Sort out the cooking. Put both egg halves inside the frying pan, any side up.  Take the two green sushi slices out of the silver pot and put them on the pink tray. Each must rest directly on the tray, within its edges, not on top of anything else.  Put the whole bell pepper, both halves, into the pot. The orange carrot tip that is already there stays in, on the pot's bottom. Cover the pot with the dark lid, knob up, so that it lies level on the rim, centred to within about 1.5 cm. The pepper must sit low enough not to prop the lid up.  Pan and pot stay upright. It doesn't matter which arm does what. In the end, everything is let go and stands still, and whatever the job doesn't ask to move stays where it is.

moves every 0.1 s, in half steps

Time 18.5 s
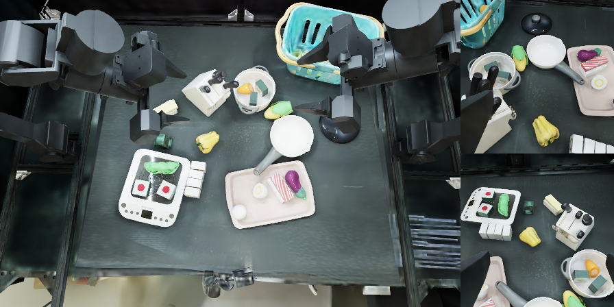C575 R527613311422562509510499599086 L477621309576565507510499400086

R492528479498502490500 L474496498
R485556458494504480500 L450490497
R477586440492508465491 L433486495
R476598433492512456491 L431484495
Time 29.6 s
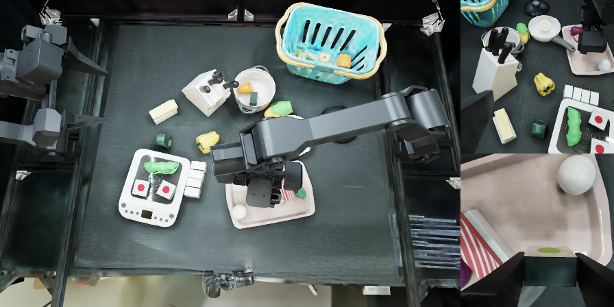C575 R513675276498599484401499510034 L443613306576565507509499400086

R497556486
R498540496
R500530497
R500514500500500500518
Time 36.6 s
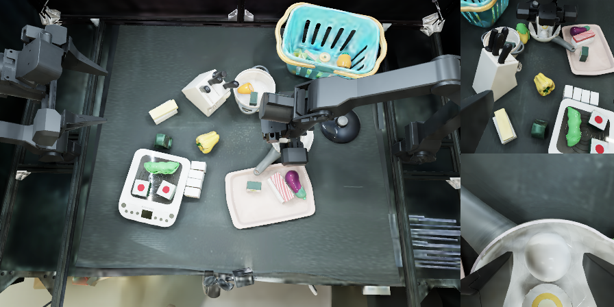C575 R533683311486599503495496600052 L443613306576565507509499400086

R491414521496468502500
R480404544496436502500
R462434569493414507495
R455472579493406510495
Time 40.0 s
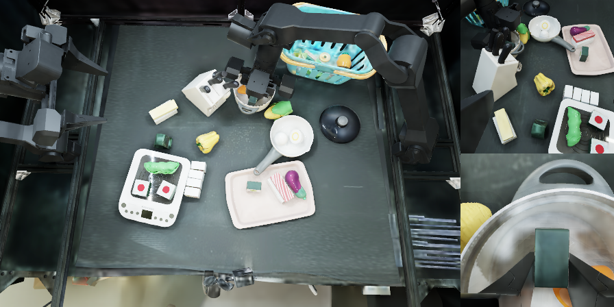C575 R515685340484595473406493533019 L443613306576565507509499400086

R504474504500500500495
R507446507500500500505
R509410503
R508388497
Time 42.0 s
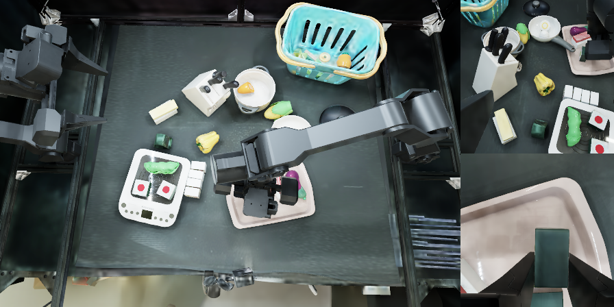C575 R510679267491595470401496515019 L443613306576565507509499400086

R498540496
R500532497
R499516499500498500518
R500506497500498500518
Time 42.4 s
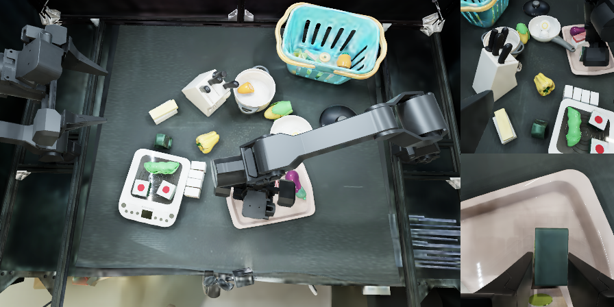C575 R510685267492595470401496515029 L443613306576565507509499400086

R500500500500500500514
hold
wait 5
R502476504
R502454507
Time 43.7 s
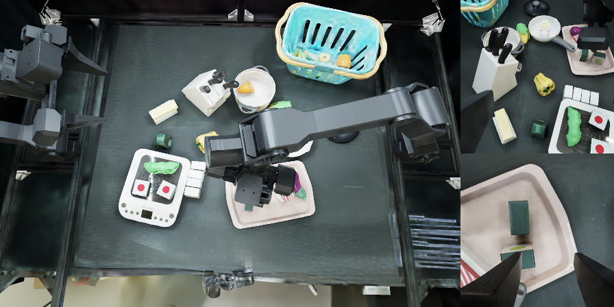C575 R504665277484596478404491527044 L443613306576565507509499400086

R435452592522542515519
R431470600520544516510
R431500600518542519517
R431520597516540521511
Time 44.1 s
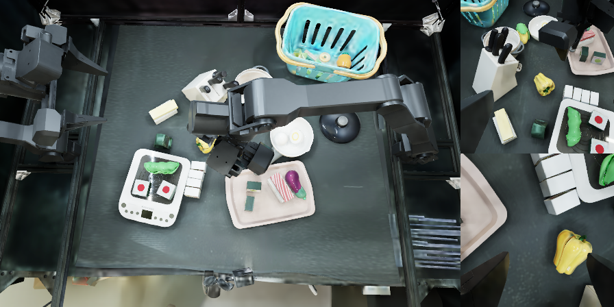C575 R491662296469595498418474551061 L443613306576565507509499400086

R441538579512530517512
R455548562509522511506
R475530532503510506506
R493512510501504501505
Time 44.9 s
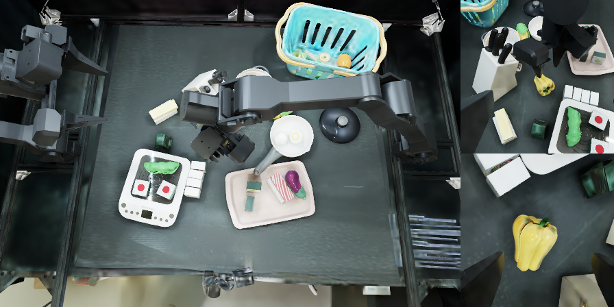C575 R483668306463593508427466560065 L443613306576565507509499400086

R500500500500500500505
R500502500500500500505
R501500499500500500505
R500500500500500500505
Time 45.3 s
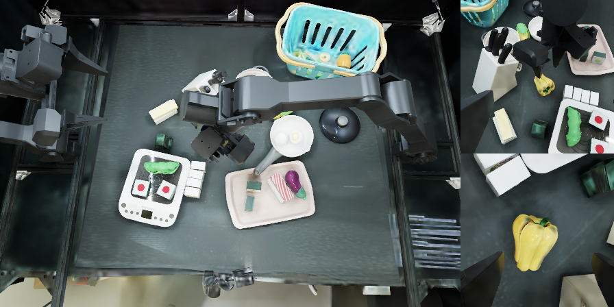C575 R483669307463593508427466560065 L443613306576565507509499400086

R500500500500500500505
R499500499500500500505
R500498500500500500505
R500500500500500500505
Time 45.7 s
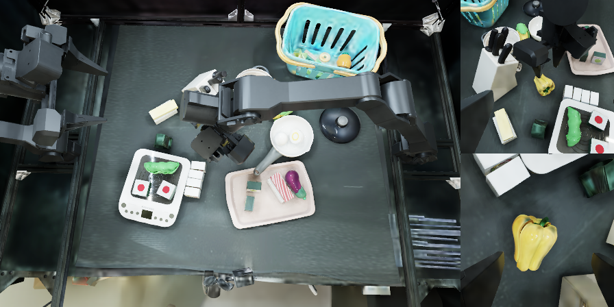C575 R483668306463593508427466560065 L443613306576565507509499400086

R494526500
R490554502
R486572503
R485574505500502497500
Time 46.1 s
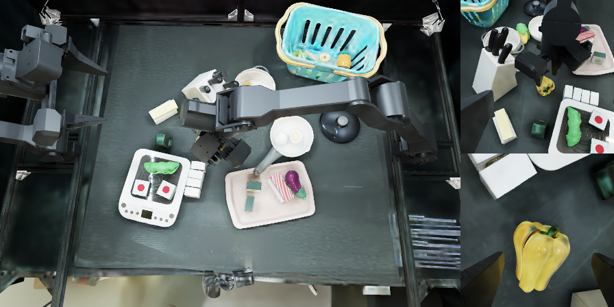C575 R481679307463593508427466560065 L443613306576565507509499400086

R489554500
R493538502
R496518499500500500495
R497508500500500500495
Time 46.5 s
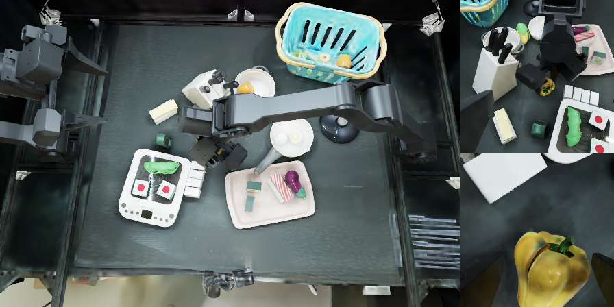C575 R480685307464593508427467560063 L443613306576565507509499400086

R500502500500500500495
R500500500500500500491
R501500499500500500491
R500500500500500500491
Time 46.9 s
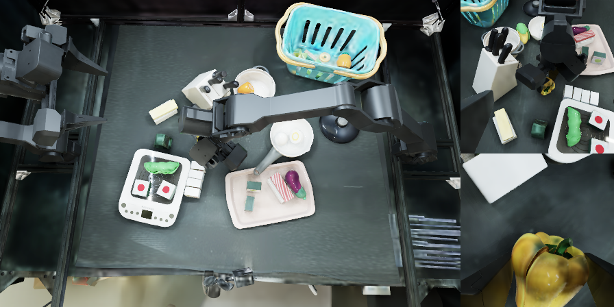C575 R480686307464593508427467560050 L443613306576565507509499400086

R501500501500500500491
R500500500500500500495
R507470498500500500495
R513440498500500500491
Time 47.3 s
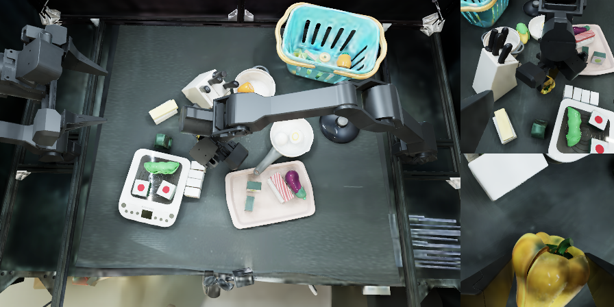C575 R481683307465593508427467560048 L443613306576565507509499400086

R524400495493486496495
R532378495484472491495
R550374514479460496495
R560382532479454505506
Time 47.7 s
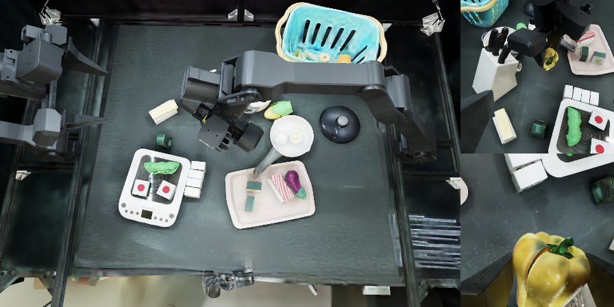C575 R488659308468594491416476548048 L443613306576565507509499400086

R572412563489472503500
R584428580500490497500
R590456594503500491500
R592474601503500489500
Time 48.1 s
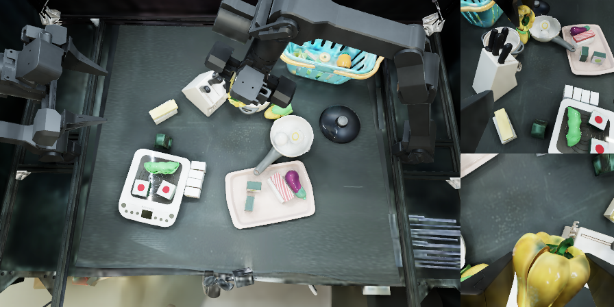C575 R505646325471595486411479541048 L443613306576565507509499400086

R578524595497500483500
R565568586494500478500
R538594558495500485500
R518598536
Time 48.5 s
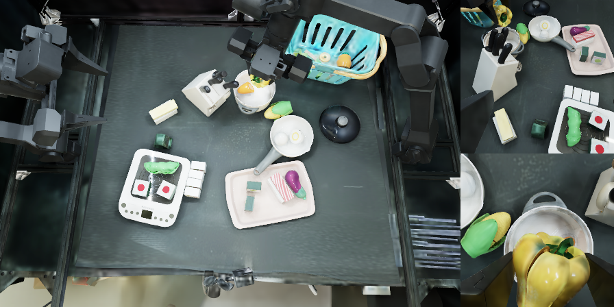C575 R516659340482597483410490542048 L443613306576565507509499400086

R505560513
R502518504
hold
hold
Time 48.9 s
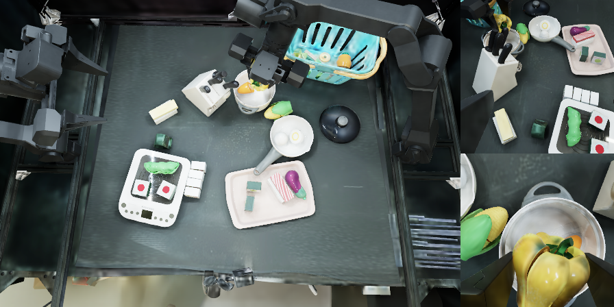C575 R517664341481597483410490542048 L443613306576565507509499400086

hold
hold
R497522500
R493544499
R493560499
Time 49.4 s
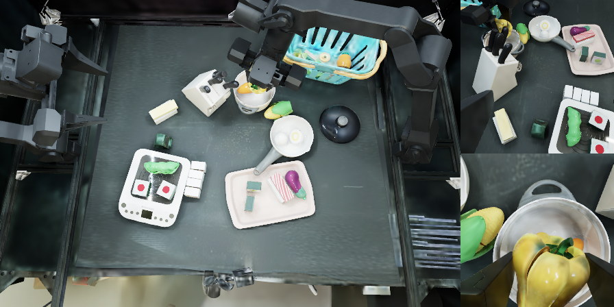C575 R516669341481597483410489542048 L443613306576565507509499400086

R490560499
R494552497
R494542497
R499534499
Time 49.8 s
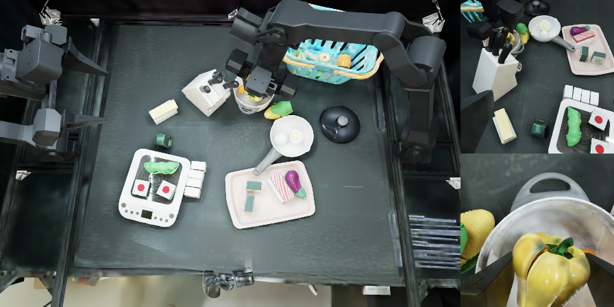C575 R515677340481597483410489542048 L443613306576565507509499400086

R497530500
R500518500501502499514
R500508500501502499512
R501502499500500500509
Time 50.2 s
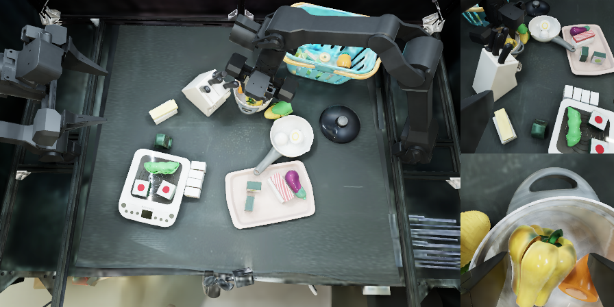C575 R514681340481597484410490542059 L443613306576565507509499400086

hold
hold
hold
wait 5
R501476501
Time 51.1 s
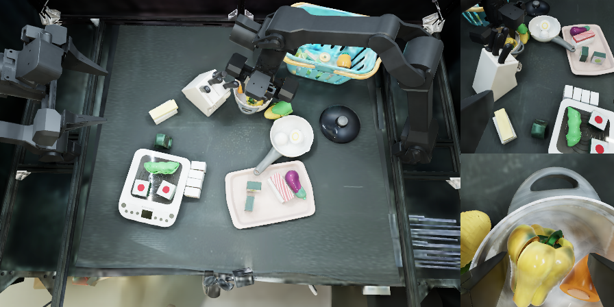C575 R515681340481597484410490542059 L443613306576565507509499400086

R504450501
R518418501
R532402498
R569444483500496497500
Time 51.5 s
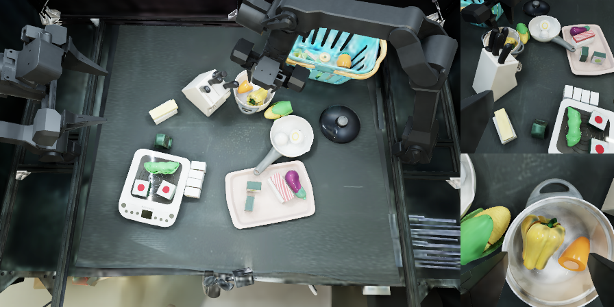C575 R518667340481597484410490542059 L443613306576565507509499400086

R601494469500492494500
R619522461498490493495
R618516463498492493495
R619512461498490493495
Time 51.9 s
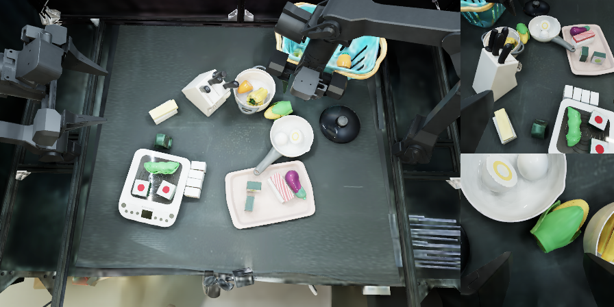C575 R543667332487597481407494536052 L443613306576565507509499400086

R619510461498490493500
R619510461500490494496
R619510461500492494500
R604508466498492496500
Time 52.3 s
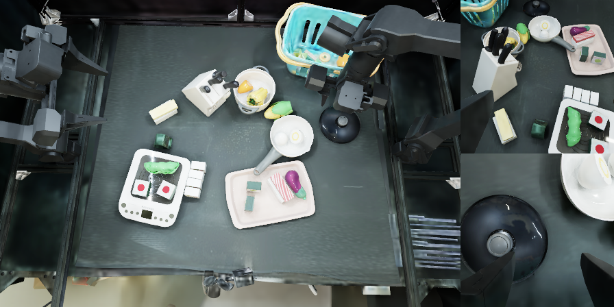C575 R566669325491598480405498530049 L443613306576565507509499400086

R588508471498494496500
R548504485
R515502495
hold
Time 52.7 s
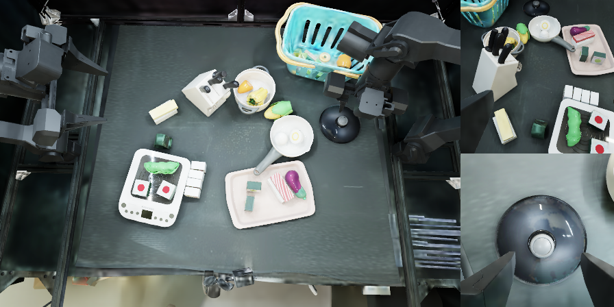C575 R575669322493598479404500528048 L443613306576565507509499400086

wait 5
R501524501
R501548501
R504564501
R504566501
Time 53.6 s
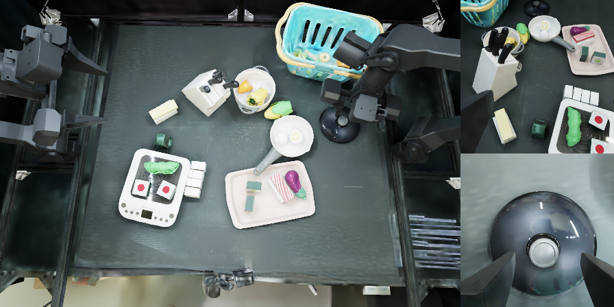C575 R575677322493598479404499528048 L443613306576565507509499400086

R503552500
R503536500
R501518501500500500495
R500506500500500500495
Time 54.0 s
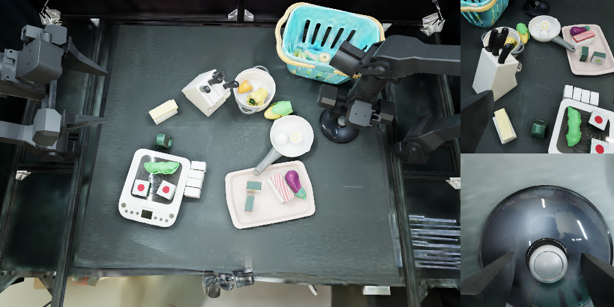C575 R576685322493598479404499528045 L443613306576565507509499400086

R500502500500500500495
R501500499500500500491
R501500499500500500495
R500500500500500500491
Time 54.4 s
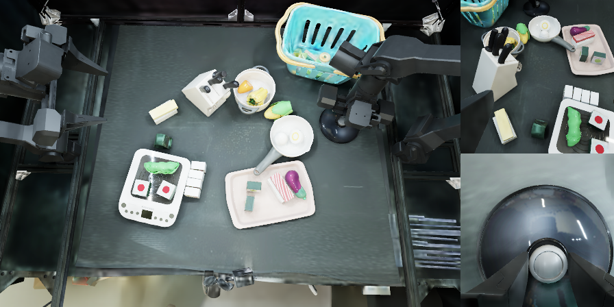C575 R576685322493598479404499528029 L443613306576565507509499400086

R500500500500500500491
R500500500500500500491
R501500499501500499491
R500500500500500500491
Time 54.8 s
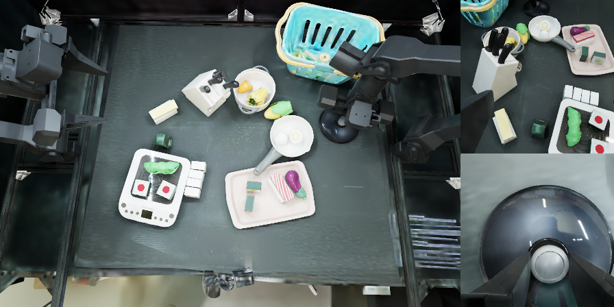C575 R576685322493598480404499528025 L443613306576565507509499400086

R500502500500500500495
R500500500500500500495
R500500500500500500495
R500500500500500500505
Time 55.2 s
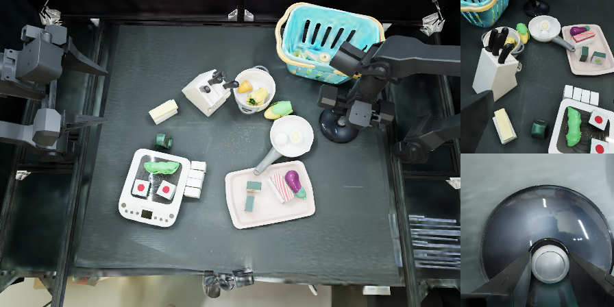C575 R576685322493598480404499528025 L443613306576565507509499400086

hold
R497476500
R497452500
R466430509500504500500
R437424517500510500500
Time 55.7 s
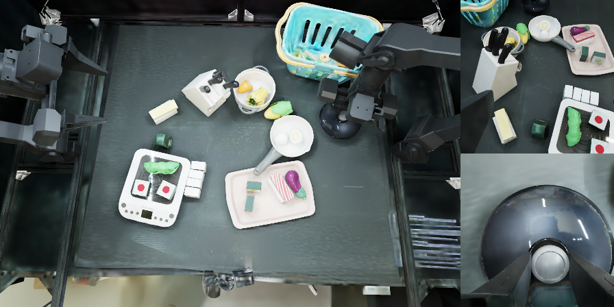C575 R574677323494598479404500529025 L443613306576565507509499400086

R410430525501516501500
R400440527500518500500
R391458531500518500500
R386474533500520500500
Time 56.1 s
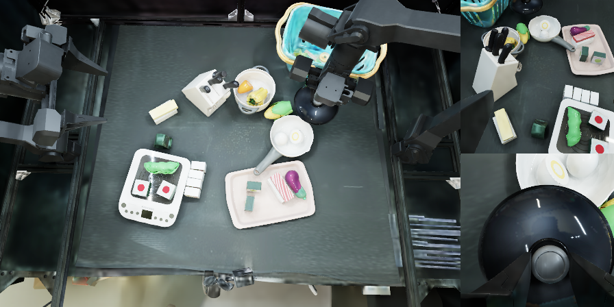C575 R554665328491598481408499540025 L443613306576565507509499400086

R384492536499522501500
R382498537499522501500
R387498541500518500500
R390496547500518500500
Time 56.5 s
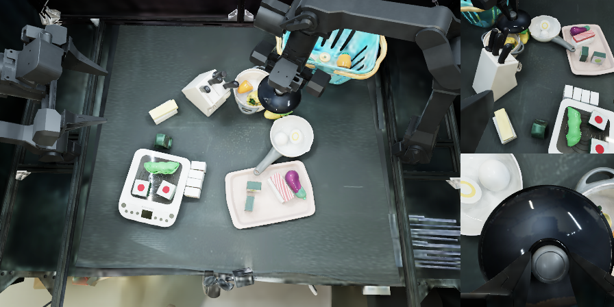C575 R527665337488598483416499553025 L443613306576565507509499400086

R405492545500514500500
R419492542500510500500
R457496522
R486498509
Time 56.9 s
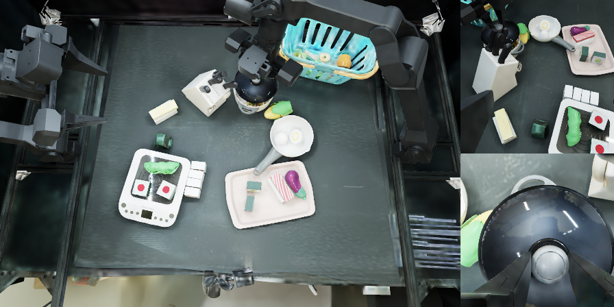C575 R515664343488598483419500558025 L443613306576565507509499400086

hold
hold
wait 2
R500510500
R499524499
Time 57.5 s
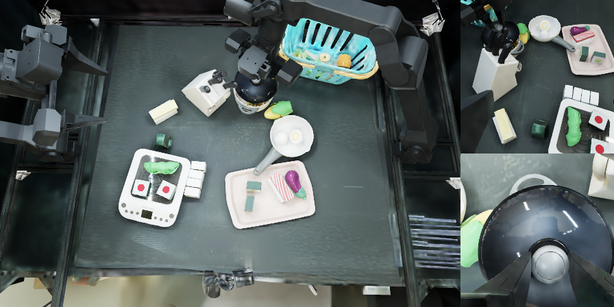C575 R515665344488598483419500559025 L443613306576565507509499400086

R499530499499502501500
R500526500
R500520500
R499516499
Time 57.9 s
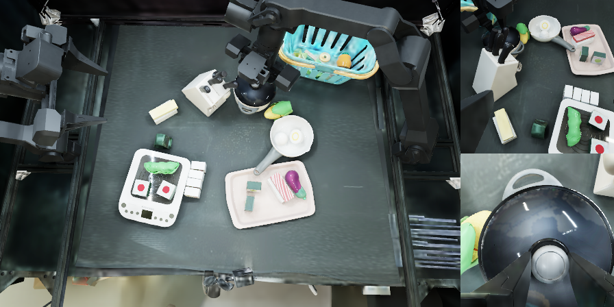C575 R515670344487598483419499559025 L443613306576565507509499400086

R500508500500500500517
R500506500500500497517
R500504500499500499513
hold
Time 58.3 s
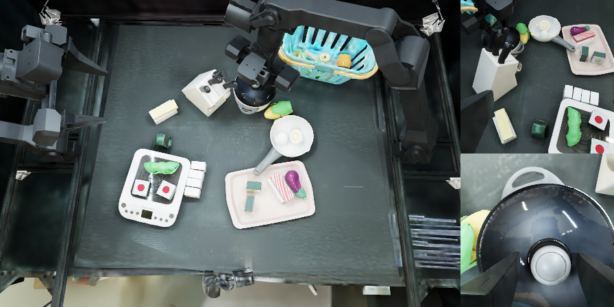C575 R515671344487598483419500559042 L443613306576565507509499400086

hold
hold
hold
R501478499
R503458497
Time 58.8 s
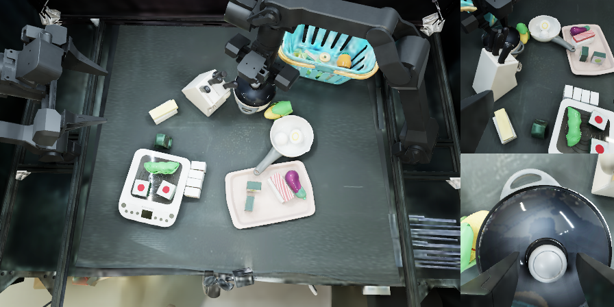C575 R514668344487598483420500559042 L443613306576565507509499400086

R518438501
R540432502503500503500
R548438504503500506500
R550446503503500508500
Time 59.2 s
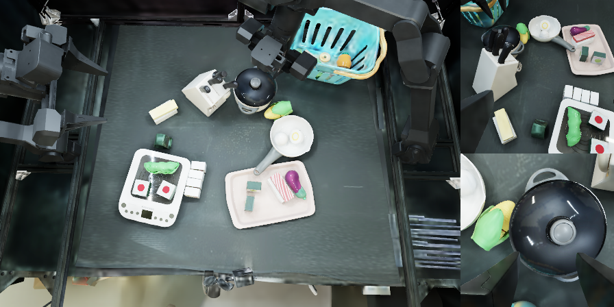C575 R522656344485598484420497559042 L443613306576565507509499400086

R531472502
R510492501
hold
hold
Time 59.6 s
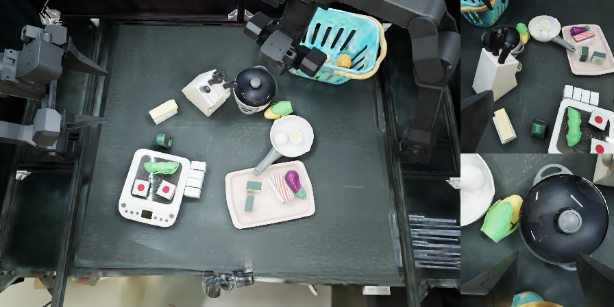C575 R525653344483597485420496559042 L443613306576565507509499400086

hold
hold
hold
hold
